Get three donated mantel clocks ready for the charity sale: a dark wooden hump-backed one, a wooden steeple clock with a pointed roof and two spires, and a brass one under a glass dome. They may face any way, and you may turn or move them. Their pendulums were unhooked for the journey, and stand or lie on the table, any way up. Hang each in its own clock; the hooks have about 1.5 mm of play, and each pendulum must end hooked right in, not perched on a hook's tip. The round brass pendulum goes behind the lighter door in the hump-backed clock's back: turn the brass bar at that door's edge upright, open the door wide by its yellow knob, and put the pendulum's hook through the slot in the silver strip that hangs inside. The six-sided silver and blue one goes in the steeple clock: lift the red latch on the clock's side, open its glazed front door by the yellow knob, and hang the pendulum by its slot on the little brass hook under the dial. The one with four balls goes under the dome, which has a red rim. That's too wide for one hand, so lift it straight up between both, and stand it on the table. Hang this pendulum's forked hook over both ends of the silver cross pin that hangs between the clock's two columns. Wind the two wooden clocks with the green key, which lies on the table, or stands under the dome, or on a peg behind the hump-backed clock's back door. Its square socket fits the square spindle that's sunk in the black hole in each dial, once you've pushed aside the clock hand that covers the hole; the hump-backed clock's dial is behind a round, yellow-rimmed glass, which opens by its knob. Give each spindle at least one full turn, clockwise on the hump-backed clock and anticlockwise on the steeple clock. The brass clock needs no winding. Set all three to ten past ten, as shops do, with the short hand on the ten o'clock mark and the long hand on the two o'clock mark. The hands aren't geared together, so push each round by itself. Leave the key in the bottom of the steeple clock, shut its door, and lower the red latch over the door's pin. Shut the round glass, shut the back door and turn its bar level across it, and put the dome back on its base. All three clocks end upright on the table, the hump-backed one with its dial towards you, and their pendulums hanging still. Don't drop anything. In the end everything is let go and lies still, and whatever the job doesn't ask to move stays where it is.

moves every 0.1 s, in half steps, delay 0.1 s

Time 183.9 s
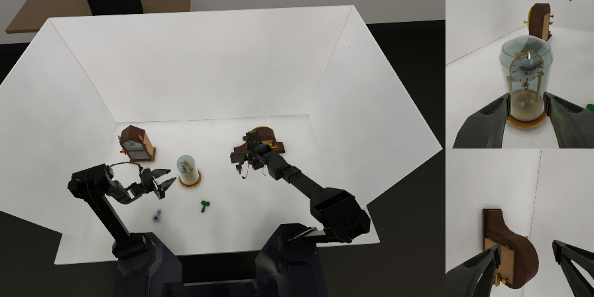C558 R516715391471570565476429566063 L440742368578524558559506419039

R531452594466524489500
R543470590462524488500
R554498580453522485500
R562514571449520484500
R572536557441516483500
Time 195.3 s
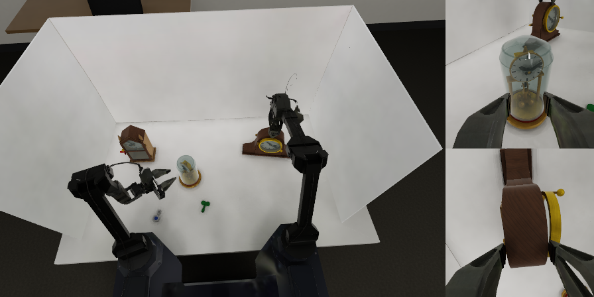C558 R556731418499600498490498401050 L440742368578524558559506419039

R524500500504508497490
R524498500504508497490
R525496502502508498490
R525496502502508498490
R525496502502508498490
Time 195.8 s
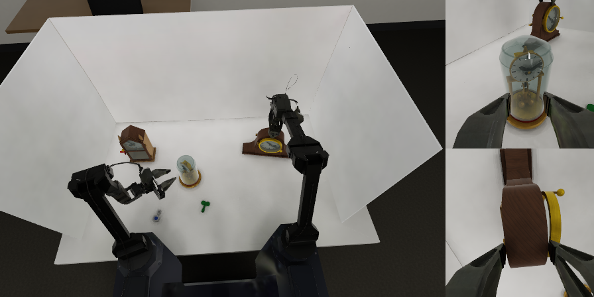C558 R556731418499600499489499401050 L440742368578524558559506419039

R525498502502506498518
R525498502502508498518
R522498500502504498513
R508496499
R496494499
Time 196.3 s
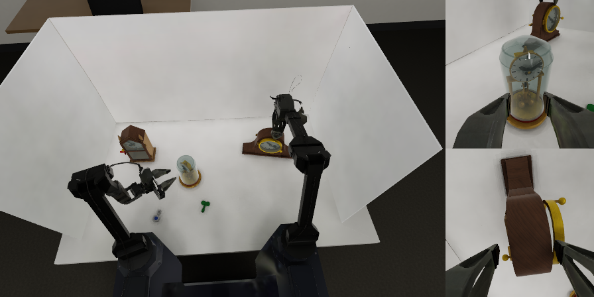C558 R560731418500600500484500401066 L440742368578524558559506419039

R490494500
R490492500
R492494499
R496494501
R500496500
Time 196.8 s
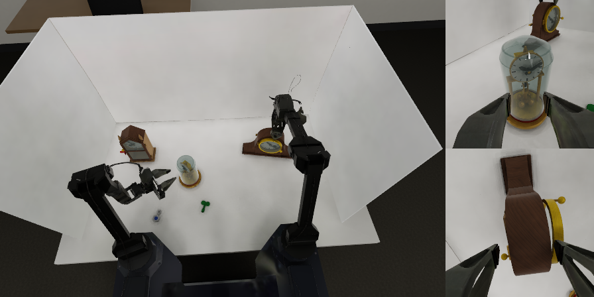C558 R559731418500600500485500401066 L440742368578524558559506419039

R500498500
R500498500
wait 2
R500476502
R500454500
R504432485500496500500
R508424472500492502500
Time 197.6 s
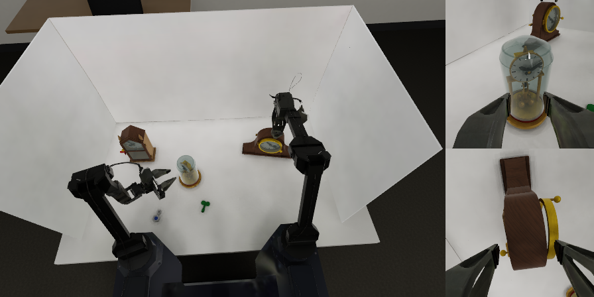C558 R559727417500600499486499401066 L440742368578524558559506419039

R508434436504480501500
R508452401504468501500
R498480399509454494485
R491500410515446490485
R482522438518440485481
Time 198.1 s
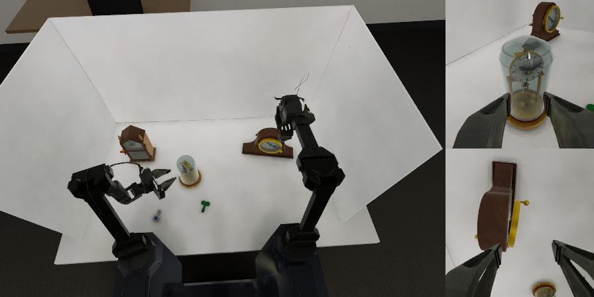C558 R560715402501600504511504401057 L440742368578524558559506419039

R481532457519438483489
R484540478519436481485
R491544491517436481490
R496546503513436482490
R501546508511436482495
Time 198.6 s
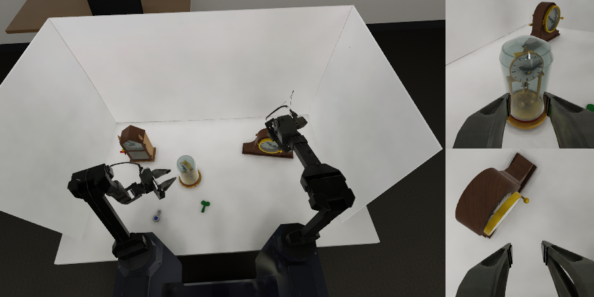C558 R555719396506597522559514420033 L440742368578524558559506419039

R508548513509438480500
R513550516507438481500
R525550518503442483500
R537556516499446484500
R551562516495454485500
